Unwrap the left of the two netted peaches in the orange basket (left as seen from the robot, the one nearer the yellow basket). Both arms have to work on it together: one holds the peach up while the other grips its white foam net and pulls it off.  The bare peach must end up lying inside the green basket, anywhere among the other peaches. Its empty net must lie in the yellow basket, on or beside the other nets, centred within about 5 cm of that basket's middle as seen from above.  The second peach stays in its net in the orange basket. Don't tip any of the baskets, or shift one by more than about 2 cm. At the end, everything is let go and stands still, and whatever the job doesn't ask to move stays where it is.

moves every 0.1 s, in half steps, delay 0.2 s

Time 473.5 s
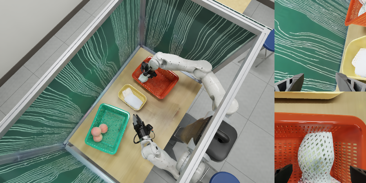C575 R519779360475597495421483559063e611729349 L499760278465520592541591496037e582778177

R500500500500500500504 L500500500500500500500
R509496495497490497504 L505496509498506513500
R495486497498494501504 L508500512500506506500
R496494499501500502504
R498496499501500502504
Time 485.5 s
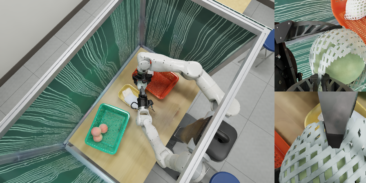C575 R511776337501594466401496486074e587709338 L509764329494514599470594485002e552780201

hold
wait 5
R503500503 L503494482
R506500506 L509488466
R508500512 L511486455
R511500515 L512486450
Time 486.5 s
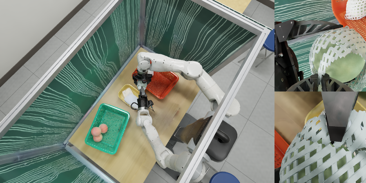C575 R512776337501594466401496486074e587709338 L509763326494514599470594485002e553780198

R511498515e505478503 L512488450
R510498514e504476501 L515488452
R507494515 L515488452
R503494510 L515488452
R504498505 L514490456
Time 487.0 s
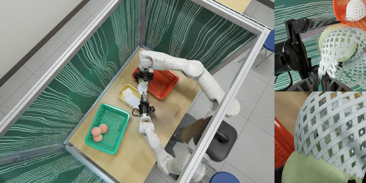C575 R514776341501594466401497487074e588706339 L512759314493514599470594485002e556780189

R504500505 L514490462
Re499486498 L510496478
Re497486497 L506500492
R497494497 L504502501
R494494495 L504500501
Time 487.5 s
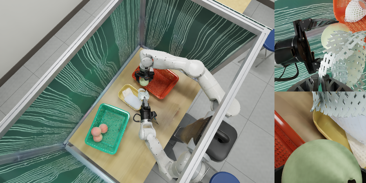C575 R516777343502594466401497487074e589705339 L513757307493514599470594484002e559779183

R496498495 L504500501
R499500496 L504500501
R499500496 L504500501
hold
hold
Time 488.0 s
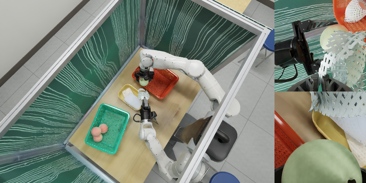C575 R515776342501594466401496486074e589704339 L514756307493514599470594484002e560779183

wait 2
L489514503498488499499
L475528506495478497499
L464542511494468495499
L452554515493458496499
L453560516492454494499
L455560518491454492499
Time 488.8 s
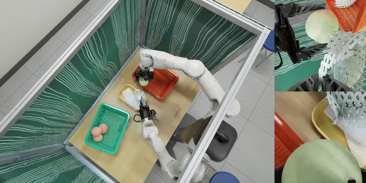C575 R515776342501594466401496486074e589704339 L505764308470519594476593473002e565781187

L455560518491456492499
L455558518492458494499
L462556518493464496499
L468554518494472495499
L479550513497484497499
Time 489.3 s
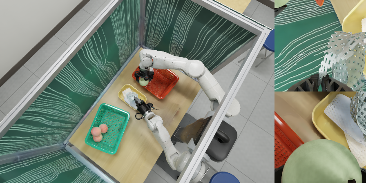C575 R515776342501594466401496486074e589704339 L492780311437528573494591460002e573783198

L490544509
L506536494492498494534
L519528482486500488534
L530528474487500485524
L532534467487500485506
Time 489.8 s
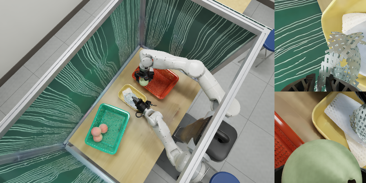C575 R515776342501594466401496487074e589704339 L491790311434537566502588453029e575783202

L537534464491500492500
L540524459
L539510463
L532492469
L516488483
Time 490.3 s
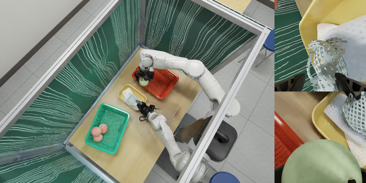C575 R515776342501594466401496487074e589704339 L500797302437544563507585448034e580782195

L505496494
hold
hold
R490502480498512501490 L511478488
R478502461496522499490 L520458477
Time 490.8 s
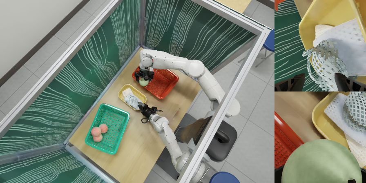C575 R515776342501594466401496487074e589704339 L503795300437544564507585448034e583781190

R464500436494536500490 L517438447510500497500
R452500416494548500490 L509430418519500492500
R451500408492552500490 L476448386528498489500
R450500413492554500490 L450470371534496488500
R453500414491554498490 L436492357524494489500
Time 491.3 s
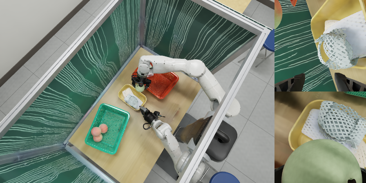C575 R505777325488592463403497525074e589703339 L505781286440538570512591461034e588777179

R455500413489554499490 L437498356519494492500
R456504411489554499490 L437500356508494498500
R457508413491554498490 L439506355499496498500
R458510410491554498490 L442502357
R459512408489554497490e473582479 L442504357
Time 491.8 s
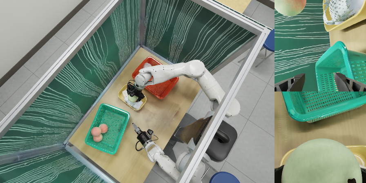C575 R491776305468589468430501572074e587707338 L491779252442531575520595477034e593764159

R462514403487552498490 L448504371
R462520396486552496490 L454504389
R456514396489558497490 L467502418
R447508387489564497490e435528417 L476502441
R445520373486570496490e426522393 L487500471
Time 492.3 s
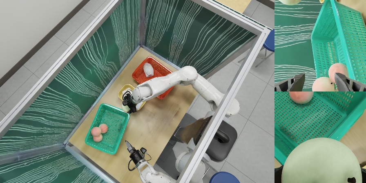C575 R479777287454586479470507595074e579719329 L480779224441531574520595476034e594756151

R443524369488570493490e421522369 L494500487
R454556384492550494490e438534371
R461580407493526498490
R473600454497512497490
R484604474
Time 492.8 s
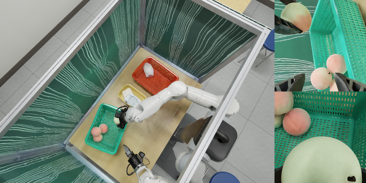C575 R465786264449586495518517597073e567726307 L479779221441532574520595475034e593755150

R490588488
R493568492
R494550495
R497544497
R499540498e505522474
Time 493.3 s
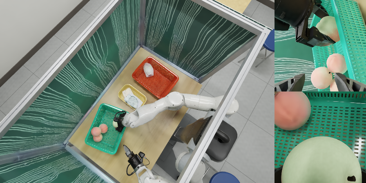C575 R462806261450586495519517597073e564733294 L478779220441531574520595475034e593755150

R501538498e505522475
R505526494499502498514
R503510497500502500507
R499502498500500500506
hold
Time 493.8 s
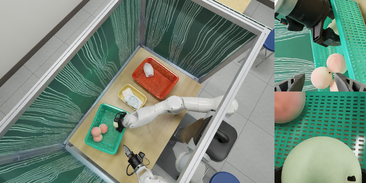C575 R462812260450586495520517596078e565736289 L478779220441531574520595475034e593755150

hold
hold
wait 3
R502478506
R502456508
R503428511
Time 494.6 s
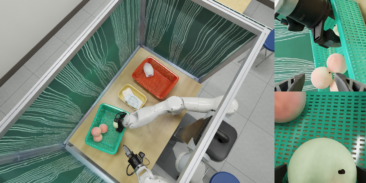C575 R462811260451587495520517597079e565736291 L478779220441531574520595475034e593755150

R508416512
R510404512
R512400511
R507418510e505490530
R504442507e503496518
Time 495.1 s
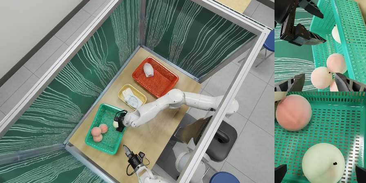C575 R465791262451587495520517596079e565732300 L478779220441531574520595475034e593755150

R504476501
R502492499
hold
hold
hold
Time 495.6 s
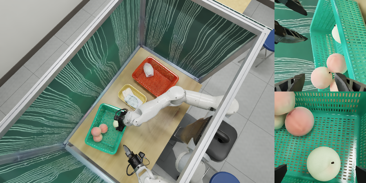C575 R466784262450587495520517597079e566730303 L478779220441531574520595475034e593755150

hold
hold
hold
hold
hold
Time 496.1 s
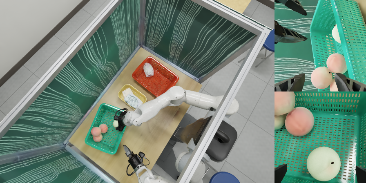C575 R466784262450587495520517597079e566730303 L478779220441531574520595475034e593755150

hold
hold
hold
hold
hold
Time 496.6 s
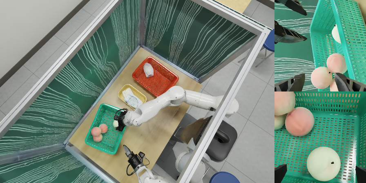C575 R466784262450587495520517597079e566730303 L478779220441531574520595475034e593755150

done
